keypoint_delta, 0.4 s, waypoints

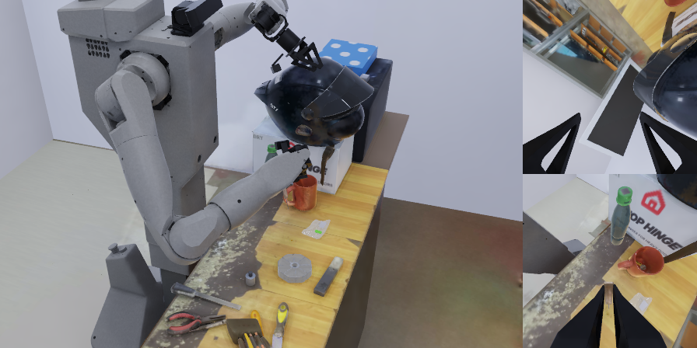R 72 1122 1610, -20 77 60, 95 -1 32, 13. L 168 773 1718, 74 62 -26, -11 49 87, 89. Camera 1308, 0 56 83, 100 0 0

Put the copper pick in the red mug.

R540495564567448567544448545 L500500500500502504501497496
